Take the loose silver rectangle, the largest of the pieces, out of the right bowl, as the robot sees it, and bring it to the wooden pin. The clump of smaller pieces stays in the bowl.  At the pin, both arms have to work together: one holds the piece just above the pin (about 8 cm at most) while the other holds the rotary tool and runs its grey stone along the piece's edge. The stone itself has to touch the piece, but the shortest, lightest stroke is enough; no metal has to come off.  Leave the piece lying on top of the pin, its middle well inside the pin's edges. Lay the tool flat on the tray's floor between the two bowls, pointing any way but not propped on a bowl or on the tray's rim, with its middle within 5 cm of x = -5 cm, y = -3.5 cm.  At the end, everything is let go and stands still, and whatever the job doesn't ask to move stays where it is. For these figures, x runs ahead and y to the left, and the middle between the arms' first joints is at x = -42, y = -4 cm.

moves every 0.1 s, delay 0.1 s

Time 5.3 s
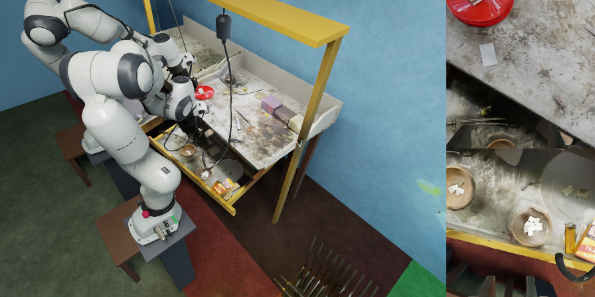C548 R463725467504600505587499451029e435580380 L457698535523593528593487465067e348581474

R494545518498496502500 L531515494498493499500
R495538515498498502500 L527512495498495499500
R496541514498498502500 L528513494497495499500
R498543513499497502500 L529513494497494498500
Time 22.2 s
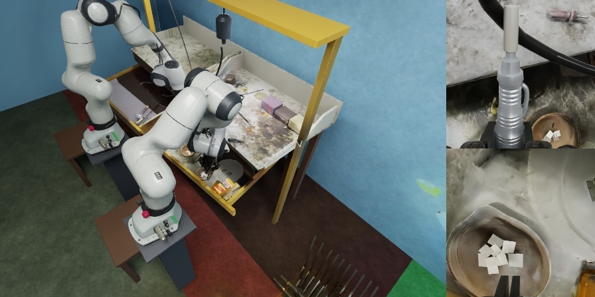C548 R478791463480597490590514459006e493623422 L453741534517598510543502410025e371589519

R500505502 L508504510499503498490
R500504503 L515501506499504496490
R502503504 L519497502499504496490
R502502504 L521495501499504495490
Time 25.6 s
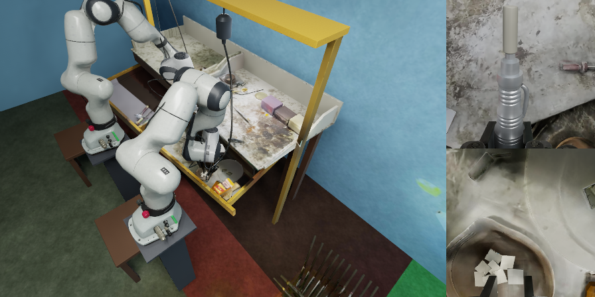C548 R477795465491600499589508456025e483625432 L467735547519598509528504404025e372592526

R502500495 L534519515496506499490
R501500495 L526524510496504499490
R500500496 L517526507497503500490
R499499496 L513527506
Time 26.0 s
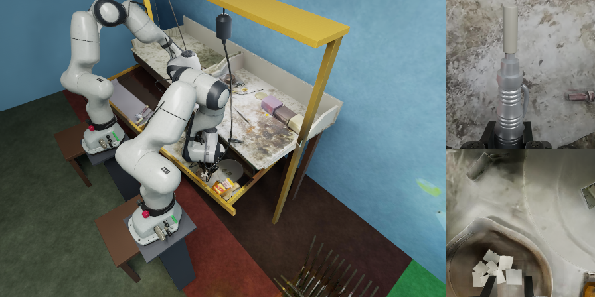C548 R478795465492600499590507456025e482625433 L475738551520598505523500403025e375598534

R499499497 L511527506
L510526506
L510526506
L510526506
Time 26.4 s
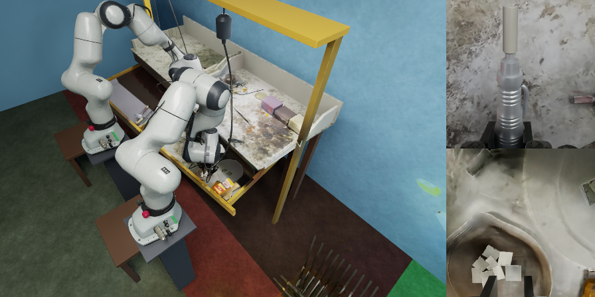C548 R477795464491600499590508457025e482625433 L475743551519598503521499402025e378601536

L510521505
R499499501 L510517504
R498499502 L508515503
R498499502 L508514503
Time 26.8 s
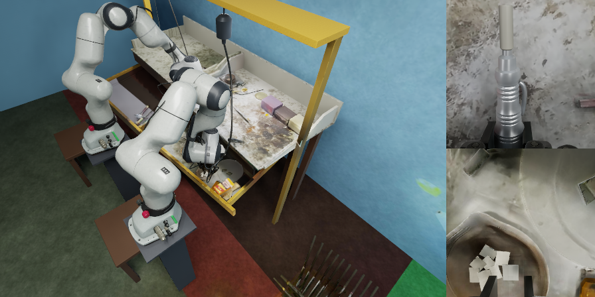C548 R478795464491600499590508456025e483625433 L476746551519598504520500402025e380603537

L506501502
L505488501
L492483492500504499490
L479480485500507499490
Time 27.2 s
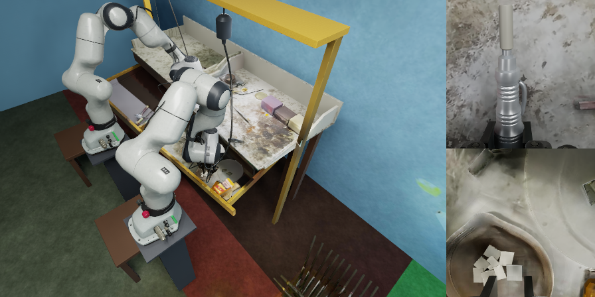C548 R477795464491600500590508457025e483625433 L477745551520598504520499402025e379602537

L473483486501507500490
L461488482501509501490
L458491480501510500490
L458493478501510500490
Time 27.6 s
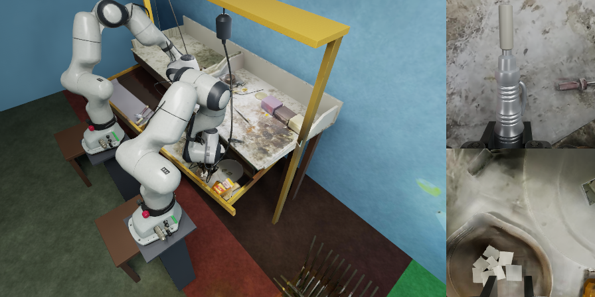C548 R477795464491600500590508457025e483625433 L472742547521598502514499401025e375599536

L466494484501508500490
L470494487501507500490
L475493489501506500490
L478493490501505499490
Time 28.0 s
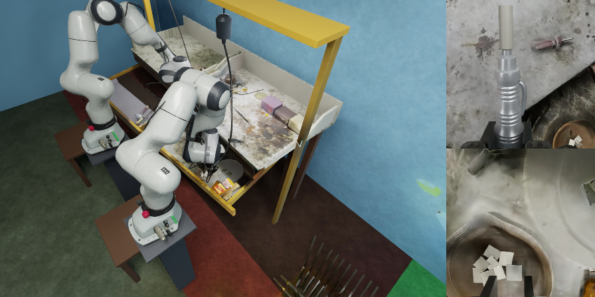C548 R477795464491600500590508457025e483625433 L464742541520598500506499400025e371595533

L480494491501505499490
L482494493501504499490
L484494494502504500490
L486494495502504500490
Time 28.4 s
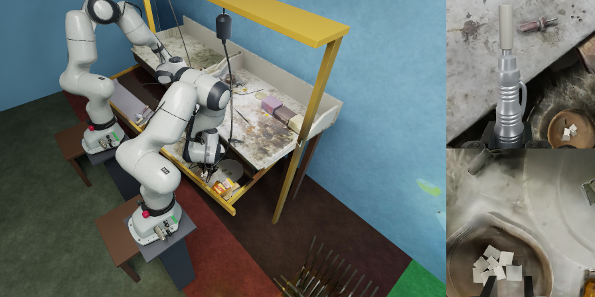C548 R477795464491600500590508457025e483625433 L459742538520598499502498400025e369594531

L487493495502504499490
L487493495501504499490
L489494497501503499490
L490494499
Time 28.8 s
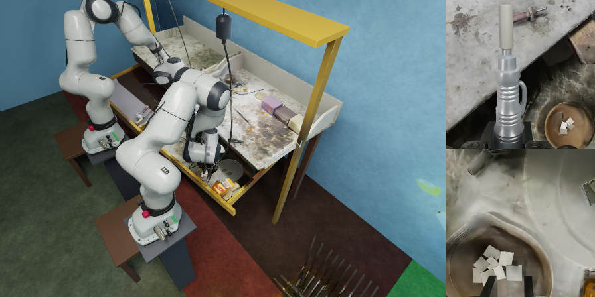C548 R477795464491600500590508457025e483625433 L457742536520598499500499400025e368593530

L493494501
L495494501
L496494501
L496494501
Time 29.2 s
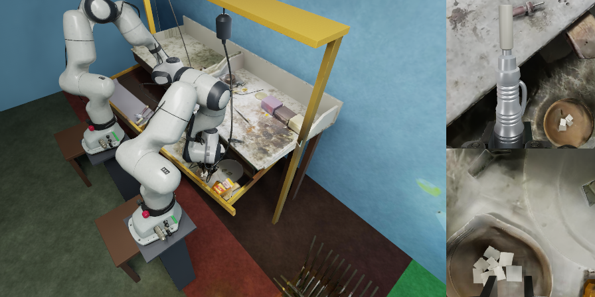C548 R477795464491600500590508457025e483625432 L456742536520598498499498400025e368592529

L496495501
L496496501
L498497501
hold
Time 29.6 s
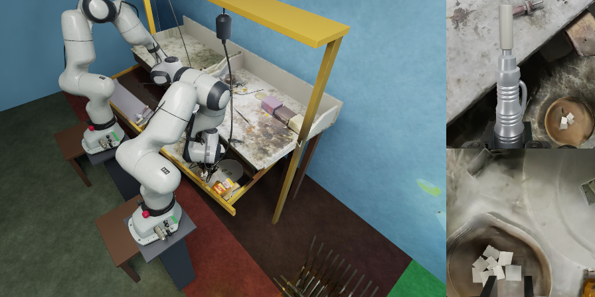C548 R477795464491600499590508457025e483625432 L455740536521598499498500400025e367591528

hold
L502501499
L502502499
L502502499
L502502499
L502502499
L502502499
L502502499
L502502499
L502502499
L502502499
L502502499
L502501500
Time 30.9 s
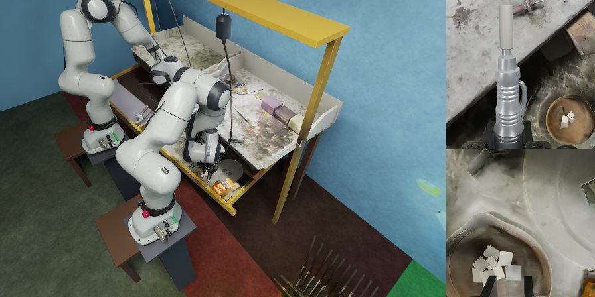C548 R477795464491600499590508457025e483625432 L454740536521598500498500400025e367590527

L502501500
L502500501
L502500501
L502499501
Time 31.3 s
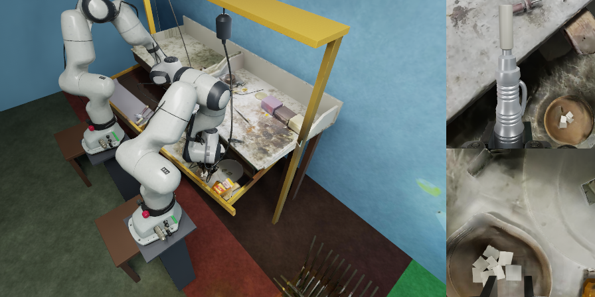C548 R477795464491600499590508457025e483625432 L454740536521598499498499400025e367591527

L502499501
hold
hold
hold
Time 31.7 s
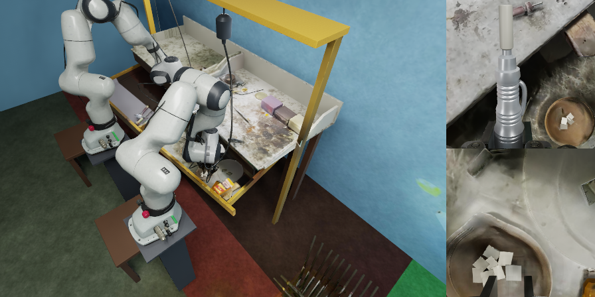C548 R477795464491600499590508456025e483625432 L455740536521598499498500400025e367591527

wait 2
R500503500498500502500
R500506499496500503500
R500508500495500504500
R502509501496500505500
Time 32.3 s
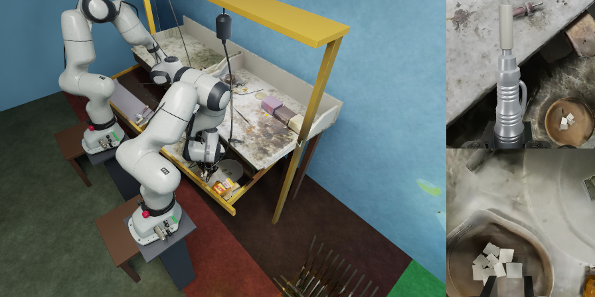C548 R477795463490599496589507456025e484625432 L455740536521598499498500400025e367591527

R503511502498499504500
R502512502500499504500
R501514501501499503500
R499516501
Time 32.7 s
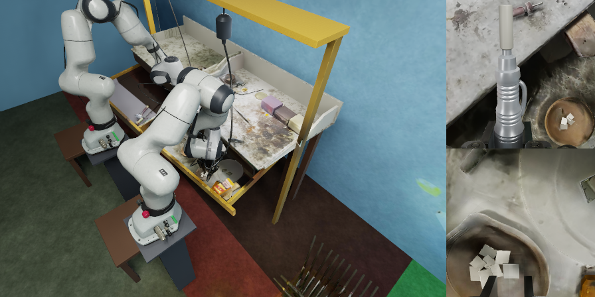C548 R478795463488599492589507455025e486625430 L455740536521598499498500400025e367591527

R498517501
R498517501
R498515501
R499514502
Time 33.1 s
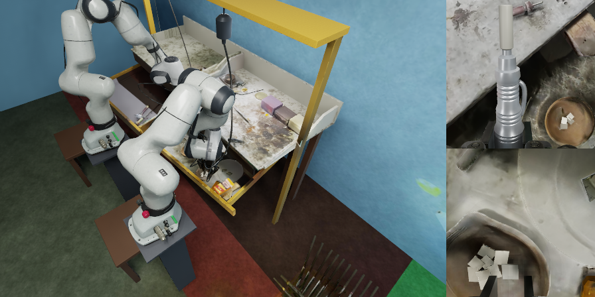C548 R478796463487599492589508455025e487626430 L455740536521598499498500400025e367591527

R499513502
R500512503
R500512502
R500511502
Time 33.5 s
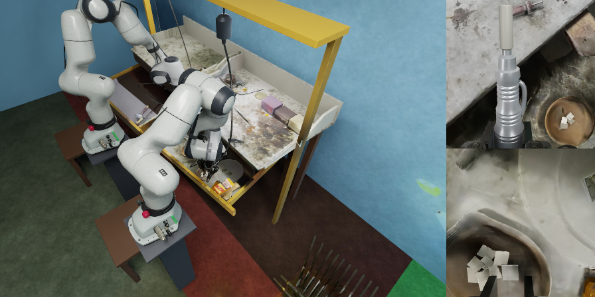C548 R477797463487599492589508456025e487627430 L455740536521598499498500400025e367591527

R500509502502500501495
R500507502502500501495
R500507502501500501493
R500506501
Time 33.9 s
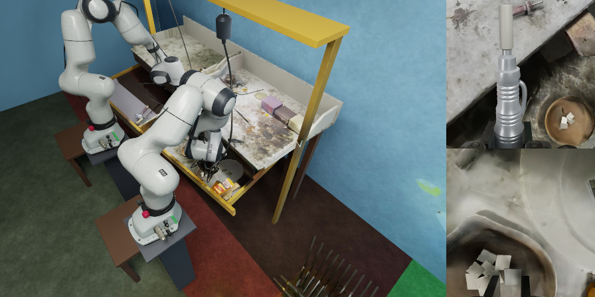C548 R477799463486599492590509456020e488628430 L455740536521598499498500400025e367591527

R501504500501501500495
R501504500
R501504500
R501503499
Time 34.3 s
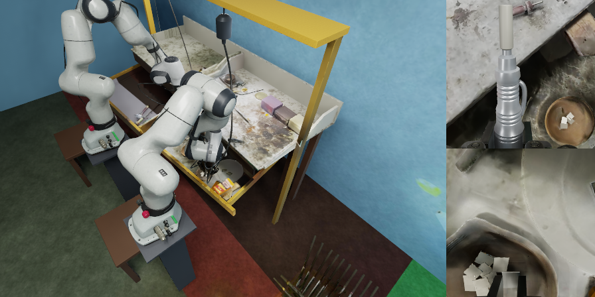C548 R477799464486599493589509456015e488629430 L455740536521598499498500400025e367591527

R501503499
R501503499
R501503499
R501503499
R501503499
R501503499
R501503499500500500495
R501503499500500500495
R501503499500500500495
R500503499
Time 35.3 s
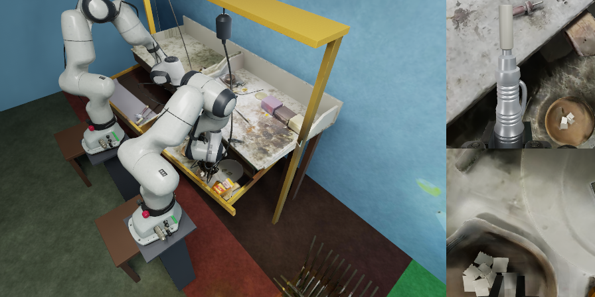C548 R477799464486599493589510456013e489629430 L455740536521598499498500400025e367591527

R500503499
R500503499
R500503499
R500503499
R500503500
R500503499
R500503499500500500490
R500503499
R500503499
R500503499
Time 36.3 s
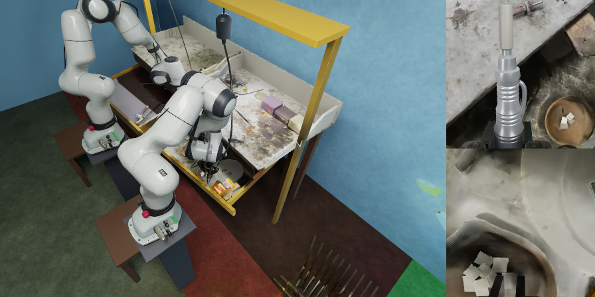C548 R477799464486599493589510456013e489629430 L455740536521598499498500400025e367591527

R500503499
R500503499
R500503499
R500503499
R500503499
R501495500
R501488500
R501481500
R501474500
R501475499
R501476497
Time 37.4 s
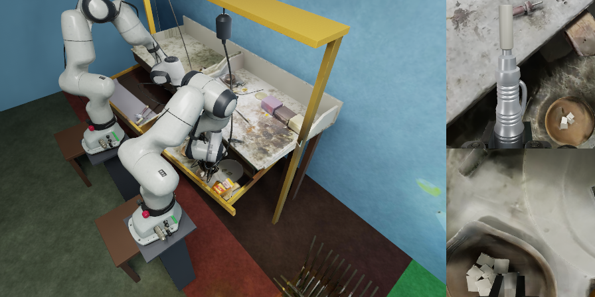C548 R477798465485599494589511456013e489629430 L455740536521598499498500400025e367591527

R499479493
R498481491
R497482490
R497482490
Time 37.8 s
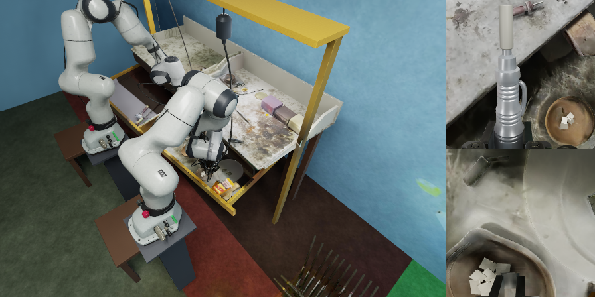C548 R478797466485599495589511456013e489627429 L455740536521598499498500400025e367591527

R498483492
R501485496
R503489499
R503494501
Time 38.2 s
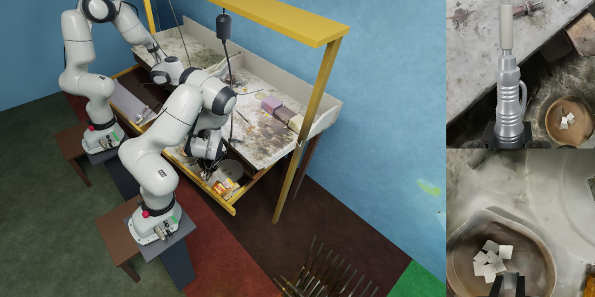C548 R477793463486599493589510456013e488624428 L455740536521598499498500400025e367591527

R502499502
R500503502
R500505502
R499505502
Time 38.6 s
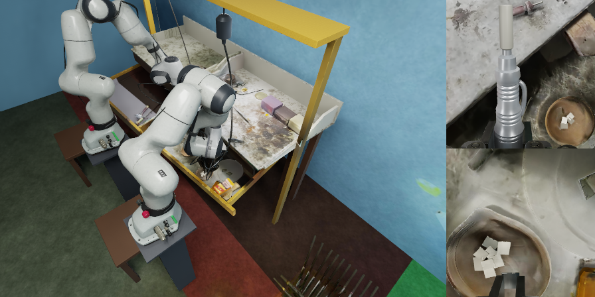C548 R478791463486599493590509456013e488622427 L455740536521598499498500400025e367591527

R499505502
R499505502
R499505502
R499505502
R500505502
R500504503
R501503504
R502502505
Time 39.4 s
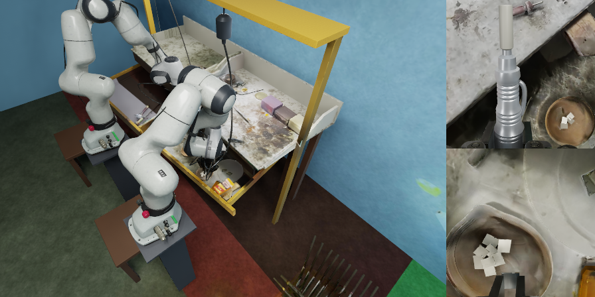C548 R477792463486599492589509456013e488622427 L455740536521598499498500400025e367591527

R502501504
R501500503
hold
hold
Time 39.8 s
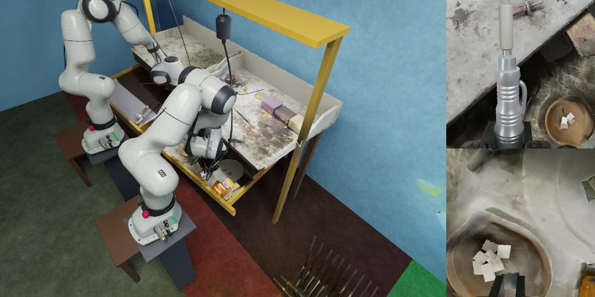C548 R477793464486599493589509456013e488623427 L455740536521598499498500400025e367591527

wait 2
R498486504 L506500506500498504490
R496472508 L513499512500497509490
R495459513502498499490 L521498517499495512490
R496448514503495498490 L530498518498494514490
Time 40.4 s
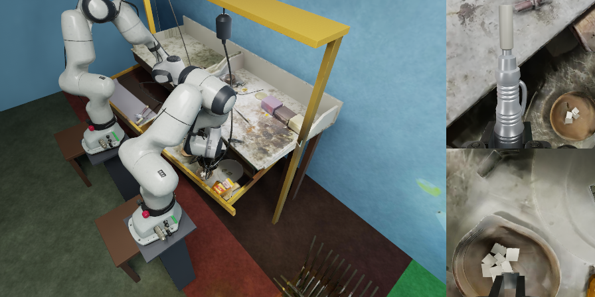C548 R476791467485599495589511456013e488622426 L455740539515599501499502400025e367591528

R497442510502493497490 L533500514496493514490
R496440507503491497490 L534503511495493514490
R496441506504489496490 L533506510495493514490
R496444506504487496490 L531508511495493515490
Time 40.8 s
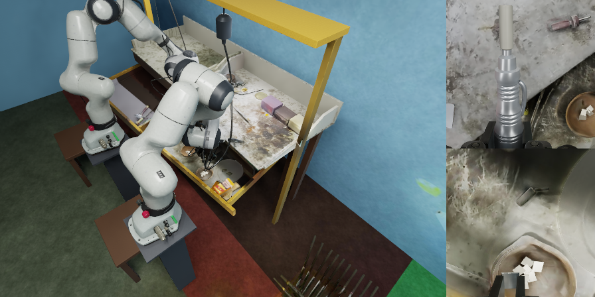C548 R474779476486599500592513462013e485614422 L462737547501600504504504400025e372595532

R497447508505485496490 L531515512494492515490
R499449510506484497490 L532521511494491515490
R501455509506485498490 L530525509493492513490
R504458511506484500490 L525528503493493510490
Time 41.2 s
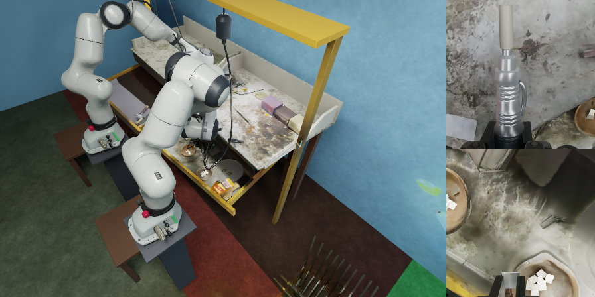C548 R473765484487599508596514476013e483606416 L469738554486599503510505401025e381603537

R506460513507483501490 L519529499494495508490
R506468508505486501490 L513524495494496505490
R509470513506485502490 L508521493495497504490
R510470518506483503490 L504519492496498503490
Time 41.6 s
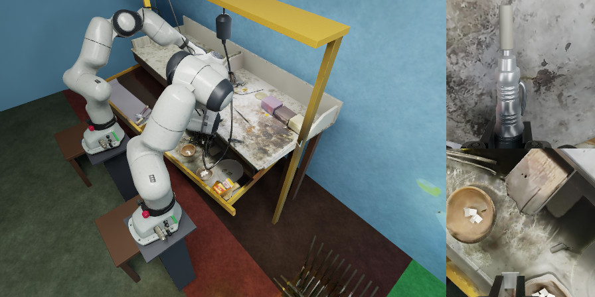C548 R473755491483597515598518493013e485603408 L474745556480598500514502401025e388612541

R508477515504486503490 L502514491497499502490
R508480523505487505490 L501510491497499502490
R507484530506486507490 L502507491
R504488529506488508490 L502506491
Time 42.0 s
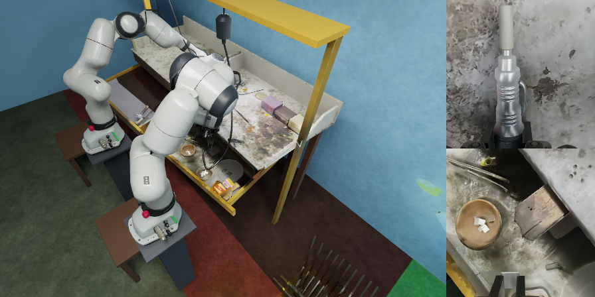C548 R476747496479596520598520508013e489603402 L474748556479598498515502401025e390615542

R506496536506491509490 L502506491
R507502540506495510490 L501506491
R505506534504497509490 L501506491
R501506523502498507490 L501504493498500501514
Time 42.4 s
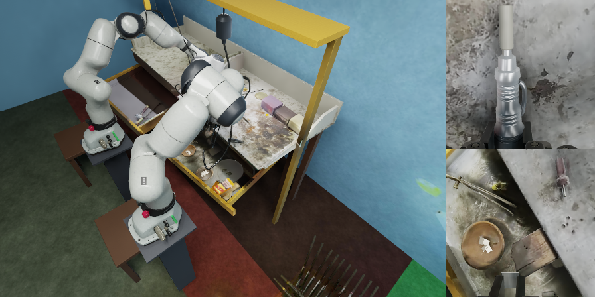C548 R479744506471593525595525517013e496609401 L475748555478598498516501401025e391615541

R498505512500498505490 L500502497499500501512
R496503504499498503490 L500500500499501500512
R496500500498498502490 L499499501499501500506
R496499498498498501490
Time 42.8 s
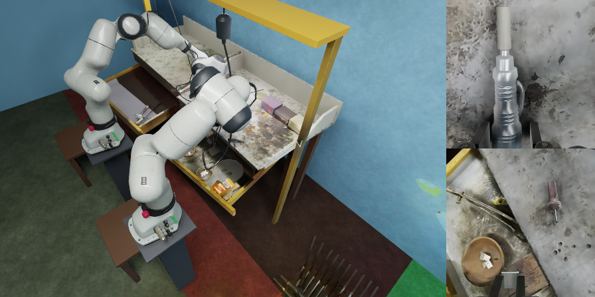C548 R480746511467590528594529518013e501615402 L475749554478597497516500401037e392616541

R497499497497498501490 L498501500
R498500497 L498501500
R499500498
hold
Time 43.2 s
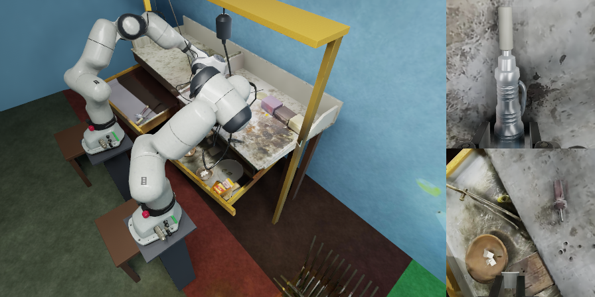C548 R479745511466590525593530519013e501615402 L475749554478597497515500401037e392616541

hold
hold
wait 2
L499500499501500495500
L500500499501500491500
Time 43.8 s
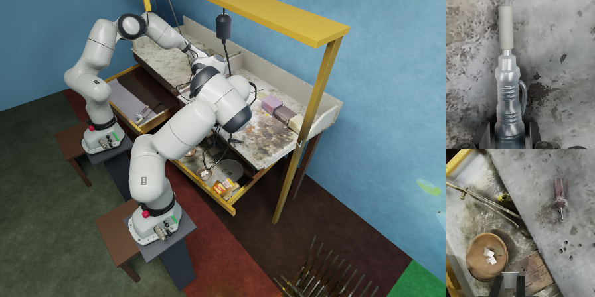C548 R479745511465591525593530519013e501615402 L475749554478597496515500401037e391616541

L500500499503500484500
L498498499504500480500
L494498499505500477500
L491498498506501477500
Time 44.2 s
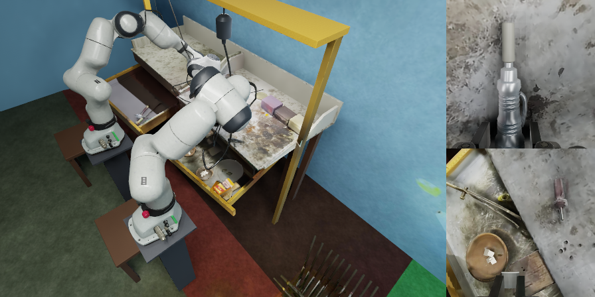C548 R479745511465591525593530519013e501615402 L478750555493600496516497401037e388613542

L490497497507500477500
L489497496507500478500
L489497496506500486500
L489497495504500493500
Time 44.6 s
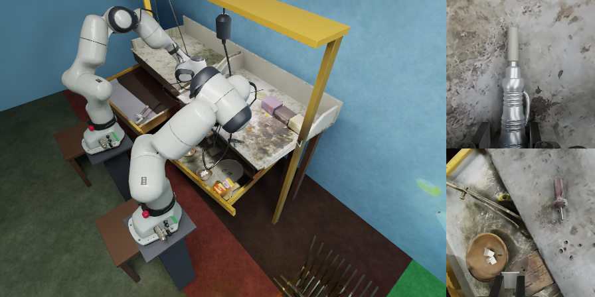C548 R479745511465591525593530519013e501615402 L479750556516599500515498401037e382608542

L490498495503500498463
L492498495502499499463
L493498496502499499464
L493499495502500499475
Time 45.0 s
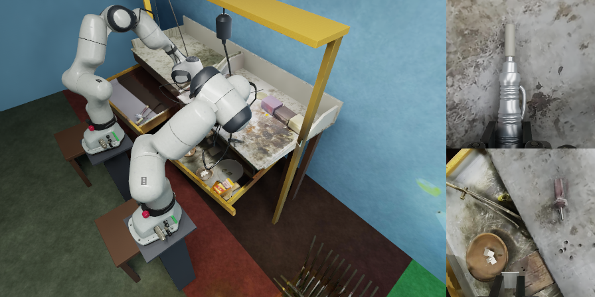C548 R479745511465591525593530519013e501615402 L478749556520598501515498401025e381607541

L493499495502500500475
L494499496501500500475
L496499498
L498499500
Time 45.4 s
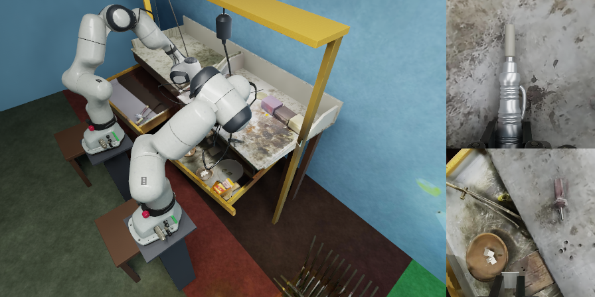C548 R479745511465591525593530519013e501615402 L476749554521598502515499401025e380606540

L501499501
L502499502
L502499502
L502499502
L502499502
L502499502
L502499502
L502499502
L500484500
L498469498
L490467491500508498490
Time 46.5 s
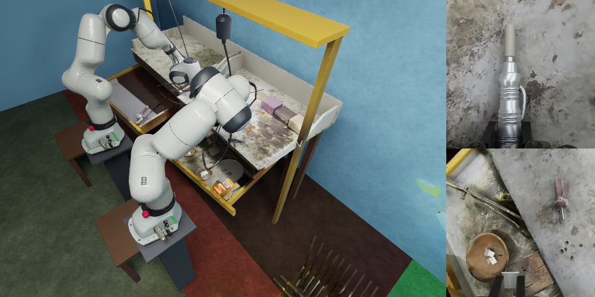C548 R479745511465591525593531519013e501615402 L476749554521598503515500401025e379605540

L480469483499516497490
L470482478498522497490
L467494476497524496490
L469501475496525494490
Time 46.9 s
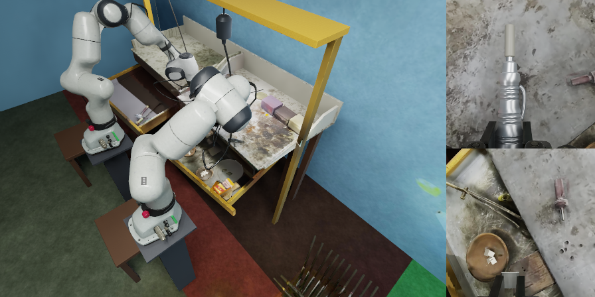C548 R479745511465591525593531519013e501615402 L472742551523597501500501400025e373600538

L473503475496525493490
L477502475496526493490
L480501474497526492490
L484501474496527492490
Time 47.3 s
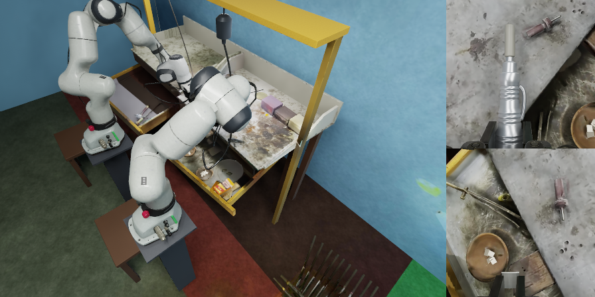C548 R479745511465591525593531519013e501615402 L461744545526596493475499403025e365599541

L485502474496527491490
L490502475496525491490
L494502476495522491490
L502499481496516492490
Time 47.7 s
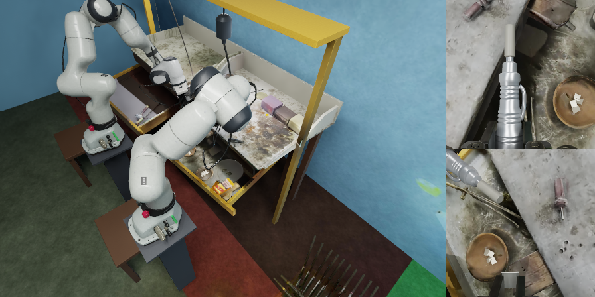C548 R479745511465591525593531519013e501615402 L453746539526595485452499412025e359601545

L511498483496510493490
L517498486497507494490
L520497487498505494490
L519496491499504495490
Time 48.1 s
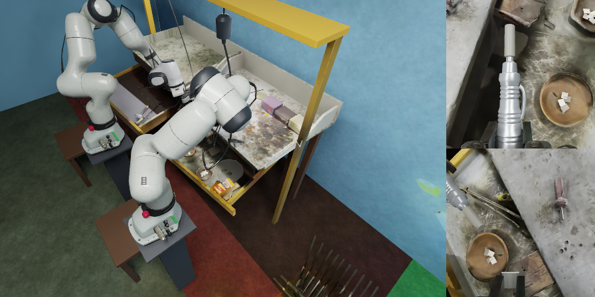C548 R479745511465591525593531519013e501615402 L452748535527594480444498417025e356604549

L520497493499503495490
L520498495499502496490
L521499496499501496490
L522500496499501496490
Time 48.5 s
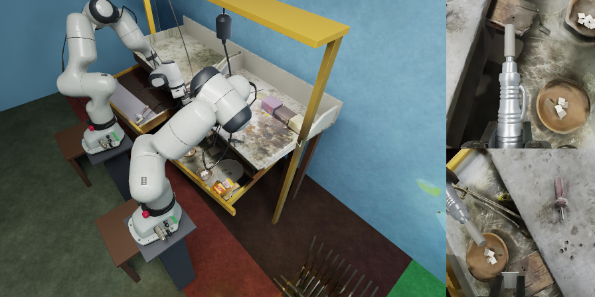C548 R479745511465591525593531519013e501615402 L453748532527594479442498419025e358604549

L523499497499501496490
L521498498499500496490
L520497499499500497490
L518496500499499497490
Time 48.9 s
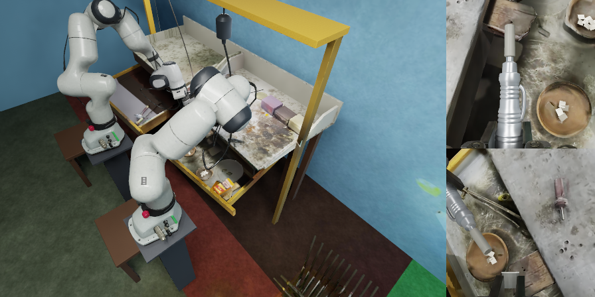C548 R479745511465591525593531519013e501615402 L455749531527594479441499420025e360605549

L517496501498499497490
L516496501498499497490
L515496501498500497490
L514497500498500497490
